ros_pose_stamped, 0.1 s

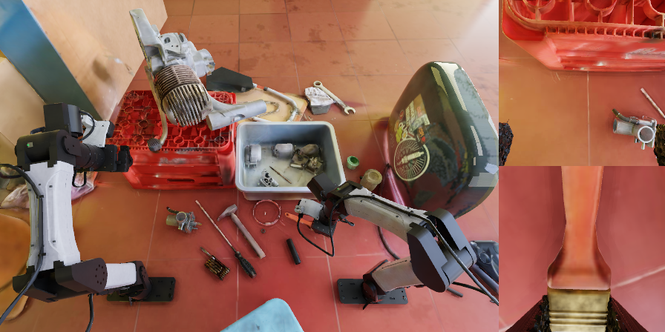R 193 -213 44, 2 8 -100, 91 -41 -1, 34. L 274 390 316, 48 -3 -88, 0 -100 3, 94. Camera -142 7 937, 54 2 -84, 1 -100 -1
right_pose: {position: {x: 0.1933, y: -0.2127, z: 0.0442}, orientation: {x: -0.840, y: -0.541, z: -0.028, w: 0.026}}
right_gripper: {position: 0.0339}
left_pose: {position: {x: 0.2740, y: 0.3902, z: 0.3162}, orientation: {x: 0.969, y: 0.001, z: 0.245, w: 0.013}}
left_gripper: {position: 0.0940}

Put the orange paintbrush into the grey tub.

right_pose: {position: {x: 0.1852, y: -0.2103, z: 0.1177}, orientation: {x: -0.812, y: -0.582, z: -0.033, w: 0.008}}
right_gripper: {position: 0.0000}
left_pose: {position: {x: 0.2740, y: 0.3901, z: 0.3164}, orientation: {x: 0.969, y: 0.000, z: 0.245, w: 0.014}}
